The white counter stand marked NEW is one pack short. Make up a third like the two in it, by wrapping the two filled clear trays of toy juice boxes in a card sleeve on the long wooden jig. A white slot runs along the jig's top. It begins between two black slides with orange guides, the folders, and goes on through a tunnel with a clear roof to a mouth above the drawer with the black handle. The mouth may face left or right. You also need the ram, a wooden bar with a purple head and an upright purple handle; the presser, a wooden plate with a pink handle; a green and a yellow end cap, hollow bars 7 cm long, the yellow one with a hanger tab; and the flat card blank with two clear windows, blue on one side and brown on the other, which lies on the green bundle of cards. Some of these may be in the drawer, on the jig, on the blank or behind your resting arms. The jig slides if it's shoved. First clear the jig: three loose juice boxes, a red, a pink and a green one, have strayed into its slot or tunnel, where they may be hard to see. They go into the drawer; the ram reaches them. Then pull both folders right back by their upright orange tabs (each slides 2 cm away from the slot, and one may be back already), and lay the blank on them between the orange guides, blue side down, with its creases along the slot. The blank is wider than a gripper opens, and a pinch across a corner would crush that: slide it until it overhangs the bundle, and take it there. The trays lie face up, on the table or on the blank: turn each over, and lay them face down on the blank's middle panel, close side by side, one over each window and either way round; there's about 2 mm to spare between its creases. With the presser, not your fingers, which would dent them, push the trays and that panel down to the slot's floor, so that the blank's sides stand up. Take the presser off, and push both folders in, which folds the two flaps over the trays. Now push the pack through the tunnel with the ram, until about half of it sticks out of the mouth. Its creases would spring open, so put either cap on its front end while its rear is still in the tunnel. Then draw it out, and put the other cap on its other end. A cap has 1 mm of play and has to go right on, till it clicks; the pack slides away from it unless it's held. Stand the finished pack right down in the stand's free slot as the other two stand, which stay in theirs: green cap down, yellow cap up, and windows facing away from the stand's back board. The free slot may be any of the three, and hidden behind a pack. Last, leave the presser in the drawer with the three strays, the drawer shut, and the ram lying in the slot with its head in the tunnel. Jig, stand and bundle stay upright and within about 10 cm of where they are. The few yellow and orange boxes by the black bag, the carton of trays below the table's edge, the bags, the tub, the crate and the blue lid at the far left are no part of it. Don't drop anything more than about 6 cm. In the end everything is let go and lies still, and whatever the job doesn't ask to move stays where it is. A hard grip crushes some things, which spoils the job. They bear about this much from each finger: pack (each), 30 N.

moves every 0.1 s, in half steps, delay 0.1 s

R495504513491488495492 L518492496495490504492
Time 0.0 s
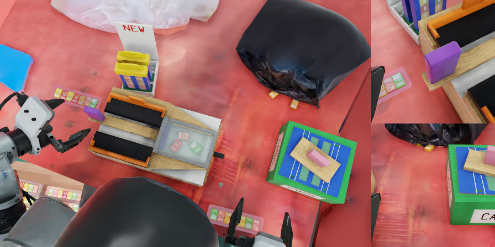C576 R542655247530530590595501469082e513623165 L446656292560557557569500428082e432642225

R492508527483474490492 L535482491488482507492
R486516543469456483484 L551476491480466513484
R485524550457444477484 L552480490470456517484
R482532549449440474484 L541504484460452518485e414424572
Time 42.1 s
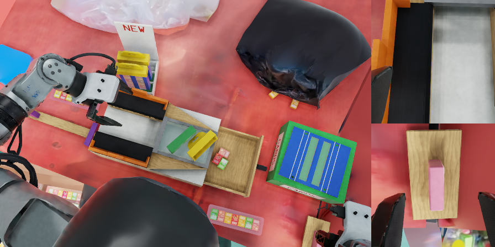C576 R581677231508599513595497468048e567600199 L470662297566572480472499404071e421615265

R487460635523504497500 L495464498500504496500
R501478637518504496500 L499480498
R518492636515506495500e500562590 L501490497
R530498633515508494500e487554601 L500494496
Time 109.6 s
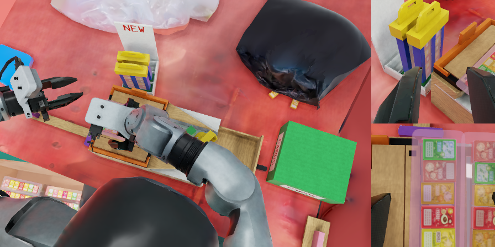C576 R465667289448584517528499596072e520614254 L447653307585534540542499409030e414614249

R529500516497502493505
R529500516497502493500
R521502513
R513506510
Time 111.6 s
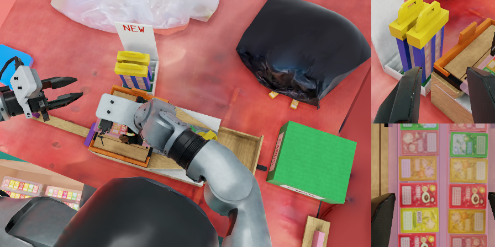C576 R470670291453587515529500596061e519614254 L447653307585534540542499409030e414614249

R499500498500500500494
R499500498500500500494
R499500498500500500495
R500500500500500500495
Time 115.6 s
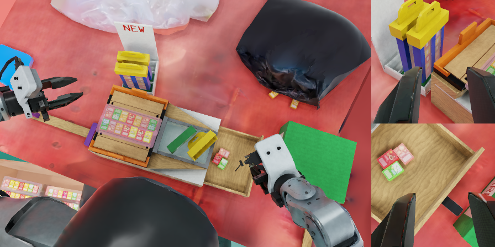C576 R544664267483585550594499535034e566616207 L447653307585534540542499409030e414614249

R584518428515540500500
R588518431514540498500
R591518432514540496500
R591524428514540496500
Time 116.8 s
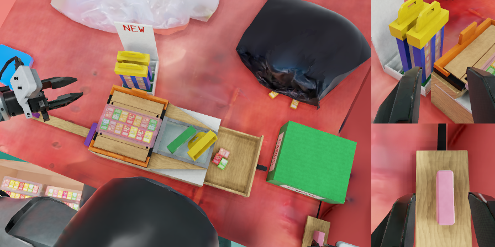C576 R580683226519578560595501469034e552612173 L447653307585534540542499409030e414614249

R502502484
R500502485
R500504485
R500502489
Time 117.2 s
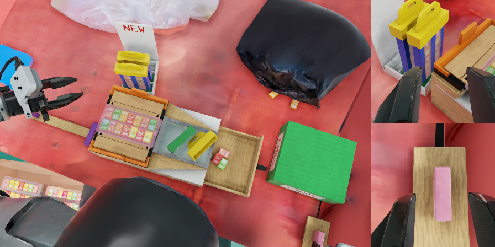C576 R580683225519579559595500469034e552612172 L447653307585534540542499409030e414614249

R501502493
R500500496
hold
hold
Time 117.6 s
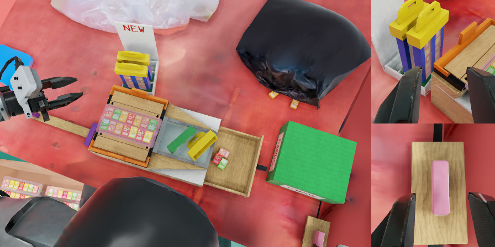C576 R580683224519579558595500469034e552612172 L447653307585534540542499409030e414614249

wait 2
R502510504
R503520507
R503532507
R502536504
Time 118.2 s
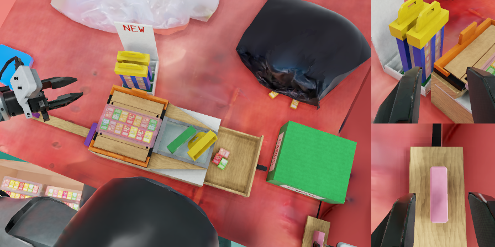C576 R581684225519578559595500470034e552614173 L447653307585534540542499409030e414614249

R501534502
R500528500
R497520499
R498516501
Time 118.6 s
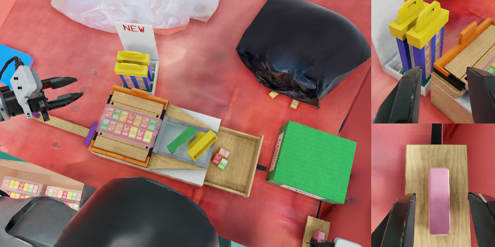C576 R582689226519579558595500469034e552618175 L447653307585534540542499409030e414614249

R499516503
R500518504
R498518505
R498516505
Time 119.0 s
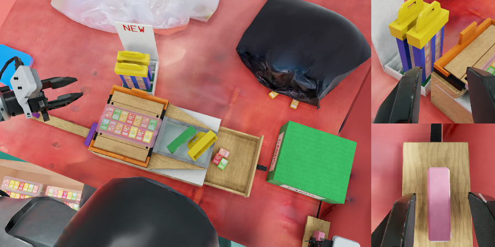C576 R582691227519579558595500469034e552620176 L447653307585534540542499409030e414614249

R497510503500500500492
R496506502500500500492
R496504502500500500484
R496504502500500500484
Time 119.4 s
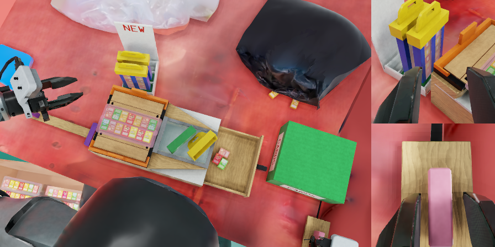C576 R582693227519579558595500469021e552621177 L447653307585534540542499409030e414614249

R496504502500500500486
R499502503500498500490
R499502503500500500494
R498502501500500500494
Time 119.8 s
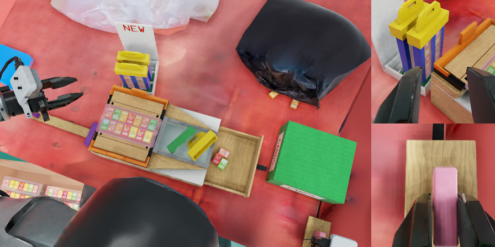C576 R582693227519579558595500470014e552621177 L447653307585534540542499409030e414614249

R498502501500500500494
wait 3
R492476506500498500490
R484450509500496500490
R449426533501482502490
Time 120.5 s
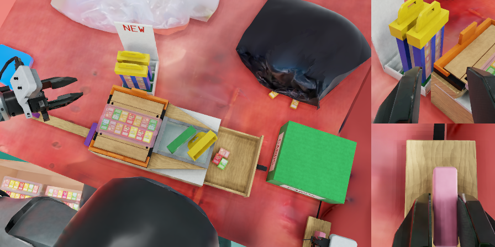C576 R581691227519580557596498471014e552619177 L447653307585534540542499409030e414614249

R422414560505470502490
R395416574505460502490
R389420575503458503490
R383428573503456503490
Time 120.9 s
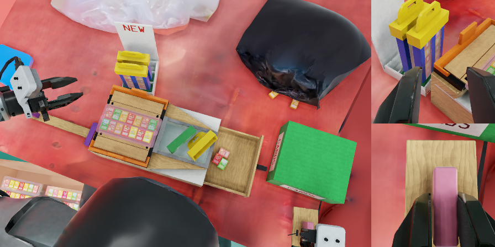C576 R568678235508580560599498489014e555609176 L447653307585534540542499409030e414614249

R382436569502456504490
R378440566502454504490
R377448558497454503490
R375456548493454503490
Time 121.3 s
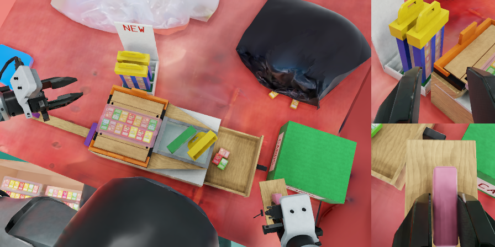C576 R549664250491577563598497518014e561607184 L447653307585534540542499409030e414614249

R374462542488456503490
R369478535485454505490
R369492531481450502490
R375506535482450499490
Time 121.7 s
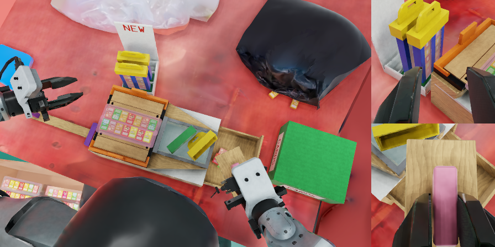C576 R526654264473575560589497545014e565615205 L447653307585534540542499409030e414614249

R382514540485452496490
R386516549489452496490
R389514557493452494490
R392512569498454494490
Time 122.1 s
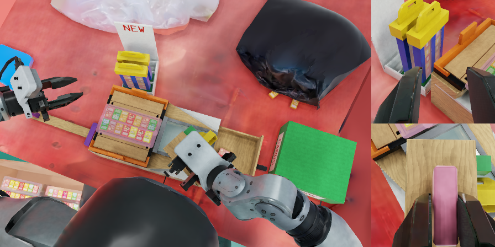C576 R502654272454578543570501572014e557620232 L447653307585534540542499409030e414614249

R392512573499456494490
R392520578500456496490
R390526578501456497490
R412528569503464497490
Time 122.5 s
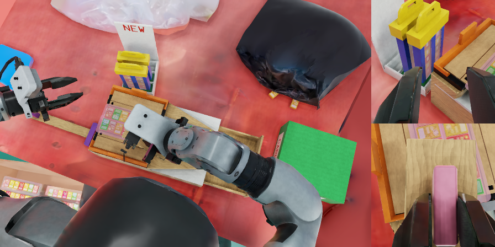C576 R480656283445579526545502589014e541616249 L447653307585534540542499409030e414614249

R434526559503472497490
R468512536504484498490
R491500524506494498490
R500492511
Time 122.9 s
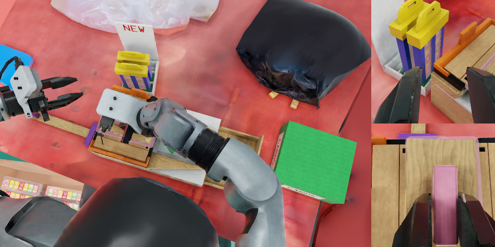C576 R469661291442579517531502595014e527612254 L447653307585534540542499409030e414614249

R496490506
R495490504
R495488504
R495492504
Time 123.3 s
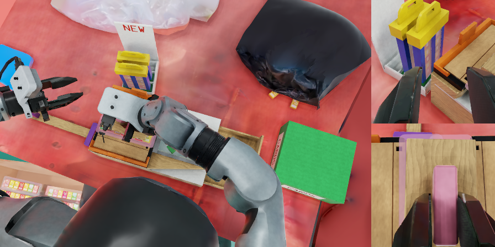C576 R469661292442580518531501595014e527612254 L447653307585534540542499409030e414614249

R496494502
R498496501
hold
hold
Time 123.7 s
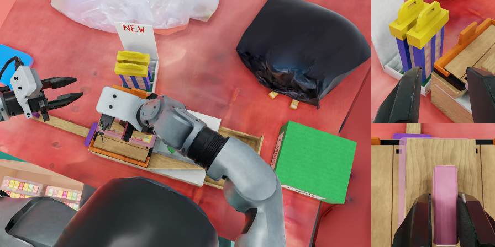C576 R469661292442579518530500595014e527612254 L447653307585534540542499409030e414614249

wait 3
R503506501
R503512501
R505522502500498500490
R508530499
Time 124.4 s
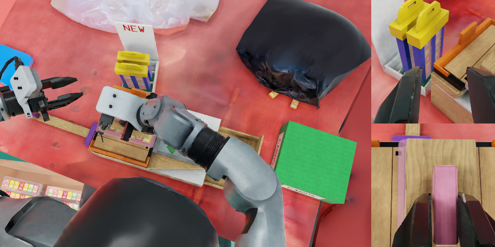C576 R469661292442579518530500595014e527612254 L447653307585534540542499409030e414614249

R504530498
R501528497
R501528497
R501528497
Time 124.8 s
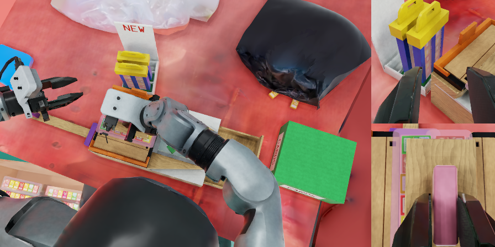C576 R470665292441579518530500595014e526614254 L447653307585534540542499409030e414614249

R498528496
R503530497
R505528496
R504526494
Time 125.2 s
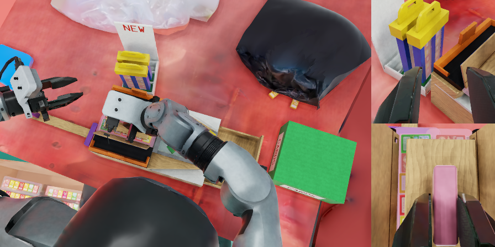C576 R469667293441578518529500596014e525616253 L447653307585534540542499409030e414614249

R502526495
R500522496
R503520497
R503520497
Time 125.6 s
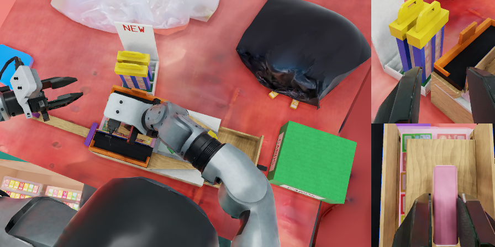C576 R470670292441579518529500596014e525617253 L447653307585534540542499409030e414614249

R500516496
R503514497
R500510496
R500510496
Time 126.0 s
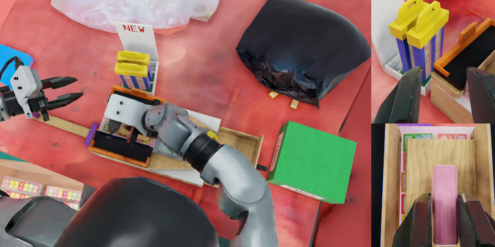C576 R470671292441579518529500596014e524618252 L447653307585534540542499409030e414614249

R500508496
R502508495
R503508497
R500508496
R503508497
R504508498
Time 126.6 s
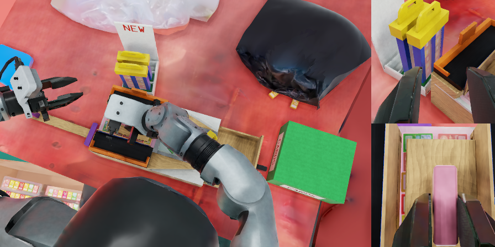C576 R469671292441579518529500596014e524617252 L447653307585534540542499409030e414614249

R506508498
R506508498
R503508497
R504484498
R506460498
R497424484
R487396475
R472416436 L522506501497508512500
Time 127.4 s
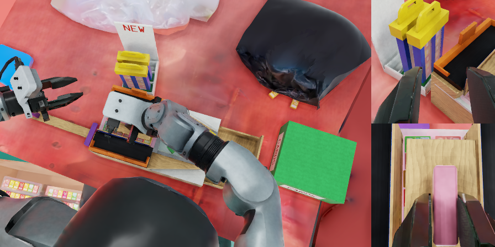C576 R471662291443580519530498595014e527615253 L447653307585534540542499409030e414613250

R461442401 L545514502495518524500
R457476381498496505490 L580528498491534543500
R462496381 L600538498486542554500
R469510402 L611544493483546562500
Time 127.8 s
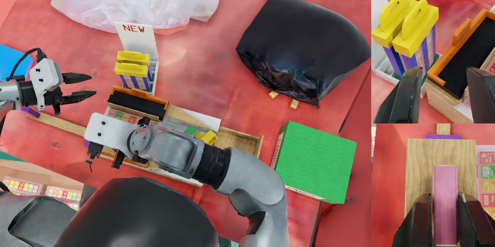C576 R466657276443580519531500595014e529617252 L457655309583549527529504404030e416610256

R474512424 L604554489481544567500
R489508464 L574560481481536563500
R494500481 L548562479481530556500
R497498493e505488507 L510550483486514539500
